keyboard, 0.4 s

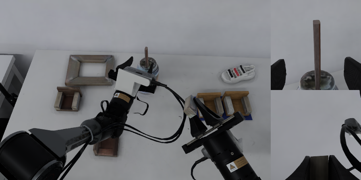R 130 460 267, -45 -14 88, -67 71 -22, 16. L 16 567 475, 38 0 92, 92 2 -38, 60. Camera 762, 0 83 56, 100 0 0

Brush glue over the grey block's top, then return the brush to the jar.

R> x16 L> d11 f11 w26 k3 q2 x1
